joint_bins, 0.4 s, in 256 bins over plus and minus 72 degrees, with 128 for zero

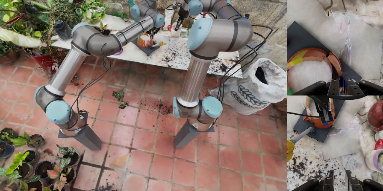R joints 83 -74 88 -110 -80 108, 640 -310 186, 11 15 -98, 91 -42 4, 25. L joints 44 -33 35 -95 -96 143, 673 -135 84, -5 -10 -99, -15 -98 11, 9. Camera -355 -7 947, 49 -4 -87, -4 -100 2

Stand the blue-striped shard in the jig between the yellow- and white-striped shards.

128 128 128 128 128 128 71 129 126 132 126 128 129 0
